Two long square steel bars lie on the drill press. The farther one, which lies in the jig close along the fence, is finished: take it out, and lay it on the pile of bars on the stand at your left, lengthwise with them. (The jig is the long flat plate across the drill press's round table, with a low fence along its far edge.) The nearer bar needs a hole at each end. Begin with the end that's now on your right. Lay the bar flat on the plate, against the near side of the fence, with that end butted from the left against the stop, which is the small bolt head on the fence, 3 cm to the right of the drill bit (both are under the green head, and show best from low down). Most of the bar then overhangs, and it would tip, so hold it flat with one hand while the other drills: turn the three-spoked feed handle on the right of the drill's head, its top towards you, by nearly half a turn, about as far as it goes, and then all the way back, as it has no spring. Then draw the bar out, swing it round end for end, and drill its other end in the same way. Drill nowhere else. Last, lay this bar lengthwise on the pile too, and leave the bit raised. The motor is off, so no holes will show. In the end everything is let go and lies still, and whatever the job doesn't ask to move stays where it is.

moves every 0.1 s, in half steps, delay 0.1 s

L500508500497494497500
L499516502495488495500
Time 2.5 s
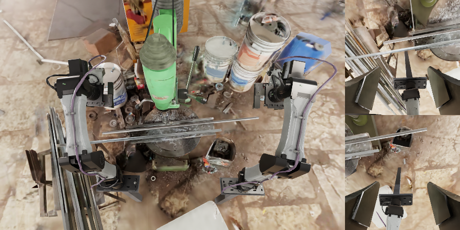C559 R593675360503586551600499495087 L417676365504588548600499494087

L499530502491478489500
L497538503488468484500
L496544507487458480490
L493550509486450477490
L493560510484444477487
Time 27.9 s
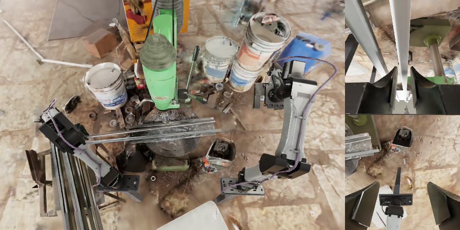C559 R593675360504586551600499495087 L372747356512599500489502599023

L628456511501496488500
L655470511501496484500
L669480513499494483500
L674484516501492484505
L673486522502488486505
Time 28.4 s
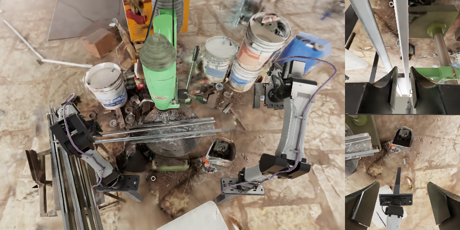C559 R593675360504586551600499495087 L396741359515599499493503600024

L667486527506486487505
L662488529506484487500
L662494529506484487500
L660500529505484489500
L642504526503482488500
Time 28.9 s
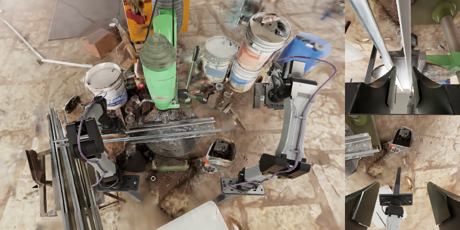C559 R593675360504586551600499495087 L428741362518598499495502600029

L624506523503482490500
L584502518503482490500
L555502511502484492500
L530502504500486492500
L521502500498490493500
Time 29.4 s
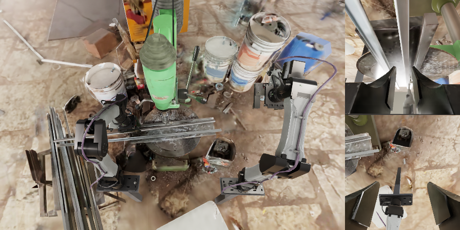C559 R593675360504586551600499495087 L446742366519598502491500600029

L516502496498494493500
L516500494498496493500
L516500494498498493500
L516500494498498493500
L516500494500500494500
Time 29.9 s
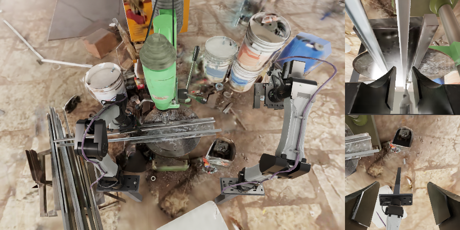C559 R593675360504586551600499495087 L447742366520598502487500599029

L512500495
L507498498
L504496501
hold
hold
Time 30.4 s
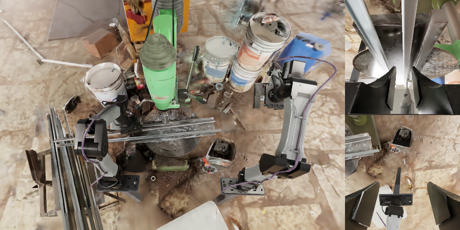C559 R593675360504586551600499495087 L448742366522598502487501599029

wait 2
L499502504501500498500
L500506508501498498500
L498514508
L498522506
L498528501
L496530501
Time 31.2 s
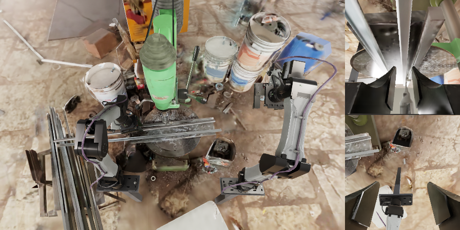C559 R593675360504586551600499495087 L449743367523597504487499599029

L496534501
L496536501
L496540499
L496538499
L496530501
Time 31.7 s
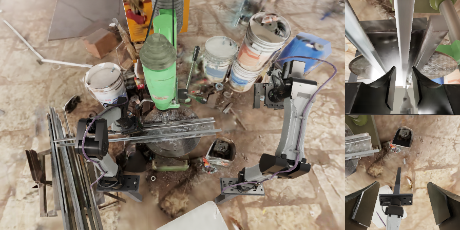C559 R593675360504586551600499495087 L449746367523597505487498599029

L496524501
L496520501
L497520497494498500500
L495520496494498500500
L497516497
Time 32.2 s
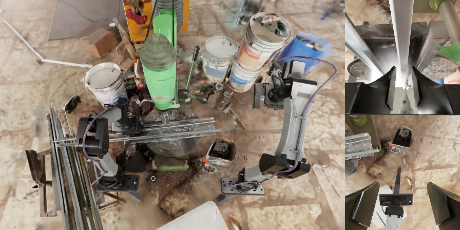C559 R593675360504586551600499495087 L449748367523597504487499599029

L498508499
L498506499
L498506499
L496506499
L496504499
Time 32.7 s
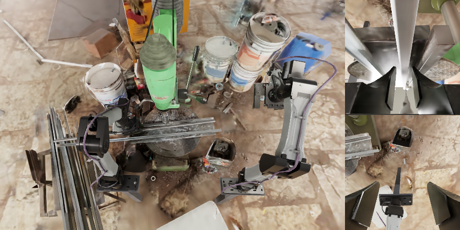C559 R593675360504586551600499495087 L449749367524597503487500599029

L496504499
L496504499
L496504499
L496504499
L496504499
L498504499
L498498499
L498494499
L499496498
L498498499
L499498498498500501472
L498498499498500501472
L497498495498500501486
L495496495498500501489
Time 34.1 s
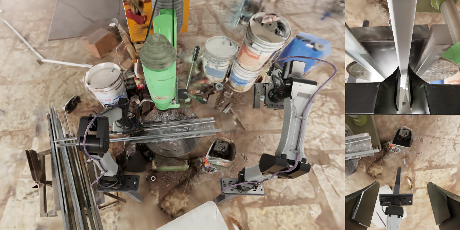C559 R593675360504586551600499495087 L449749367525597504487499599012

L495496495498500501489
L495496495498500501489
L495494495
L496492493
L496484491
L497476489
L498470477498504501490
L500464465498506501490
L500454456498506501490
L500444448498506501490
L503432453499506502490
L505420466502508499490
L509420484507506496490
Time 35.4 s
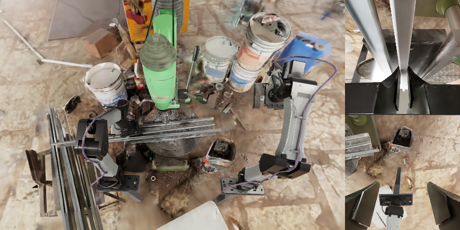C559 R593675360504586551600499495087 L448748361521598499487504599012

L513422491510506494490
L514428502512506493490
L517430507513506491490
L516434509513506491490
L516434509513506491490
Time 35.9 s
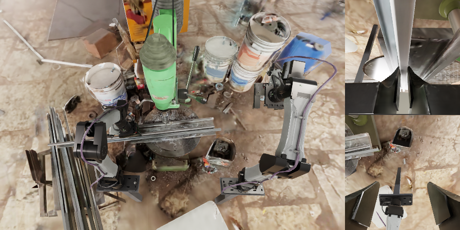C559 R593675360504586551600499495087 L447746358519598496487506599012

L518434509515506492490
L518434509515506492490
L518438511515506492490
L519448514513504489490
L519466514512504489490
L516482509507502490490
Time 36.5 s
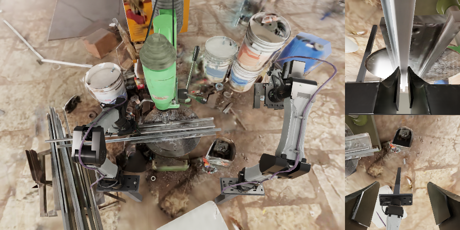C559 R593675360504586551600499495087 L447739359519598501489502599012

L513492504503500490490
L512496503502500492490
L507498504
L505498505
L503500505
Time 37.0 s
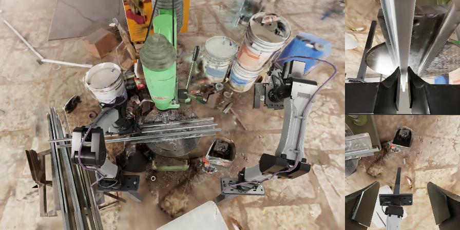C559 R593675360504586551600499495087 L449738359522597500490502599012

L500500506
L498500506
L498500506
L498500506
L498500506
L499502504
L499502504
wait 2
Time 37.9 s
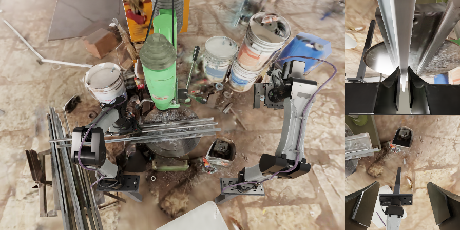C559 R593675360504586551600499495087 L449738360523597502490501599012

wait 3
L499496489498502501490
L499490481496504501490
L486480461491508502490
L475472441484512504490
L444474426478514504490
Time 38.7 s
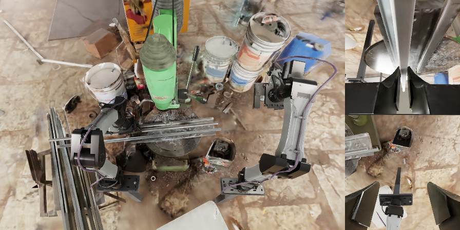C559 R593675360504586551600499495087 L449736359523597503491499600012

L414480422474514503490
L385486428474512503490
L373488433476512504490
L367488435478516504490
L363490432477518502490
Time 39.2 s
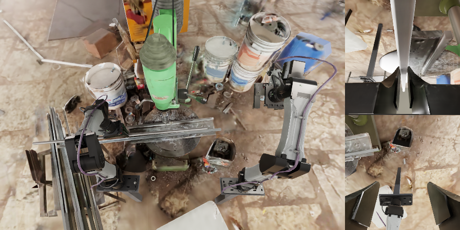C559 R593675360504586551600499495087 L430732352523597499491503600012

L364496424473518501490
L366502416470516496490
L370502407471512492490
L376498402472508488490
L383496398475498487490
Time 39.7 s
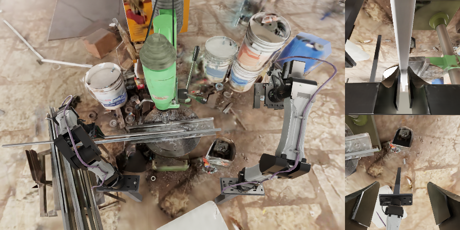C559 R593675360504586551600499495087 L398730347518598503489499599012

L391494394478492483490
L398494392480480482490
L404496392483472479490
L414496394488458476490
L423496399493448475490
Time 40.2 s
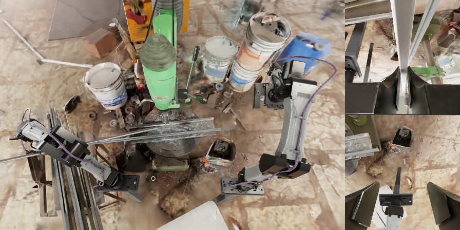C559 R593675360504586551600499495087 L366728335512599510471493595012

L437496407497438474490
L448498419501430473490
L461500431504422472490
L465504440506416473490
L467506447508412473490
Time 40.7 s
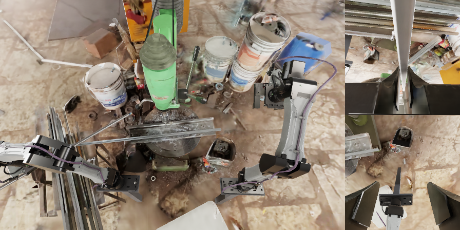C559 R593675360504586551600499495087 L344726317503598520431487571012

L462510452507410477490
L457514453507408481490
L453518451506408485490
L456528448508406488490
L463538446508406488490
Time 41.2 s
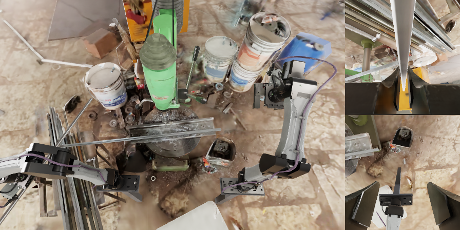C559 R593675360504586551600499495087 L334726307493597524404487525012

L478552444508406488490
L481554441507408491490
L499574446505414495490
L511588447503420497490
L536602462501438496490
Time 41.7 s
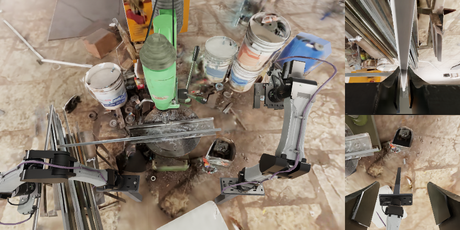C559 R593675360504586551600499495087 L334739298490597523403495476012

L550610477499452496490
L568602501499472498490
L578592518498488501490
L575576530496500505490
L565568535495508509490
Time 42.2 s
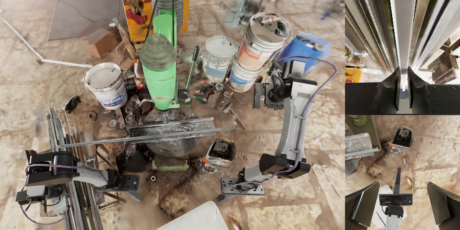C559 R593675360504586551600499495087 L352761298493597523411505454012

L537554525495506511490
L515544513493504510490
L498540499493500509490
L493546494495498505490
L505550495
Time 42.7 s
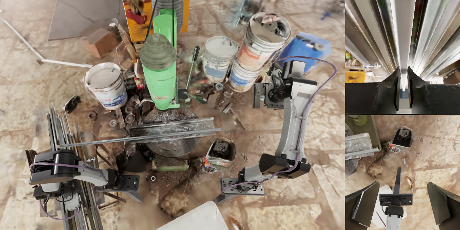C559 R593675360504586551600499495087 L358769303489597523410500457012

L521554498496500491490
L529548500497500489490
L529542500497498489490
L527536501499498489490
L527532501499498489490
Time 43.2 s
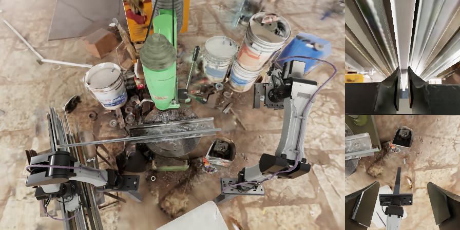C559 R593675360504586551600499495087 L357772302487597522410498457012

L527530501499500489490
L527530501499500489490
L527530501499498489490
L527524501499498489490
L522516502498500491490
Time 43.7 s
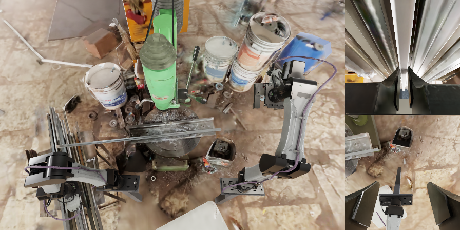C559 R593675360504586551600499495087 L358775302489597522410499457012

L513508499
L504504499
hold
hold
L502500499500500500514
L502500499500500500514
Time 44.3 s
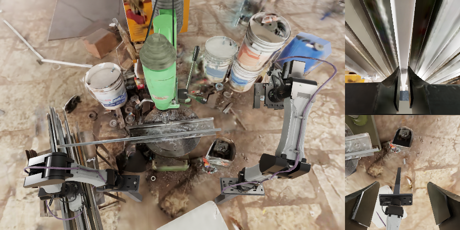C559 R593675360504586551600499495087 L360776303491597522410501457012

L502502499498500499512
L507506491495500496500
L509506490493500496500
L509506490493500496500
L509494490493498496500
L509482490493498496500
L508458492495500496500
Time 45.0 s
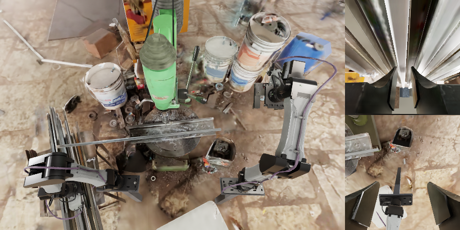C559 R593675360504586551600499495087 L358775303489596524410500457025

L512442495497500495500
L521434506496504491500
L533434516497508487500
L553438532497518482500
L568440540497524481500
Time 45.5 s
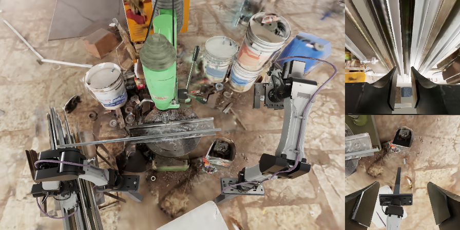C559 R593675360504586551600499495087 L358762305487597523408497460025

L580444550496532478500
L587444554494538477500
L594446558493544479500
L600446557493548479500
L608448558495554482500
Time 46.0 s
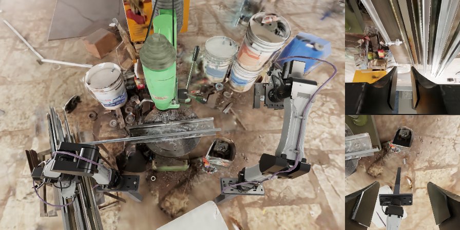C559 R593675360504586551600499495087 L369751317497597524402501482025

L611450556494558484500
L616454554494562486500
L616454552493566488500
L617458548495568488500
L617460543496568491500
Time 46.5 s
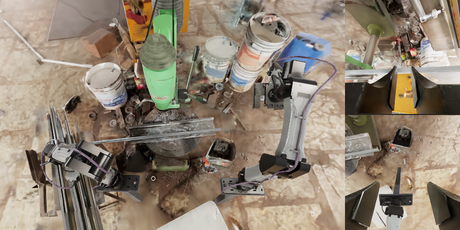C559 R593675360504586551600499495087 L388742332510597522403504523025

L616466539498568491500
L614468538500570494500
L612472538504570495500
L611474540506568493500
L609478539508564494500
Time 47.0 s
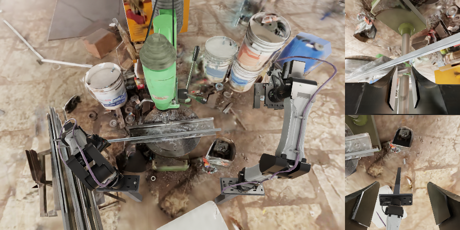C559 R593675360504586551600499495087 L409737343519597515426504567025

L606480538508562494500
L602486537508558494500
L597492538508556494500
L590500536510550494500
L585504537512546495500
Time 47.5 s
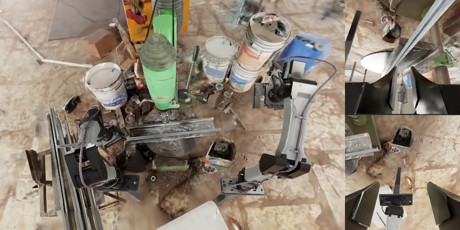C559 R593675360504586551600499495087 L431735350526596509461502592025

L574512531509538496500
L565520529507532498500
L550528522502524499500
L538532519500518500500
L522524517500510500500
